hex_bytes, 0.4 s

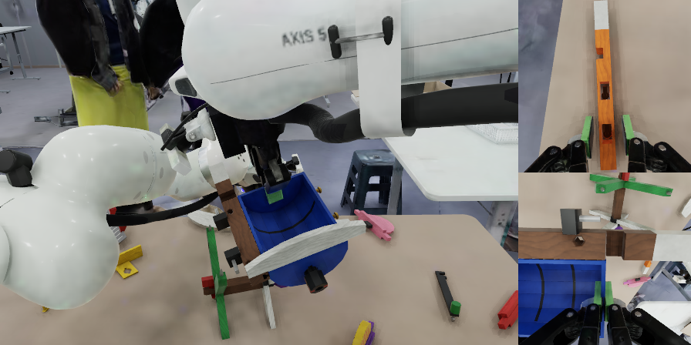R 15 263 479, 17 95 28, -30 -22 93, 5. L 59 538 809, 50 86 6, 13 -1 -99, 35. Camera 567, -1 44 90, 100 2 0

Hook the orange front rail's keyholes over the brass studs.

800800800800800800FEF7FA80286B8008008009A0
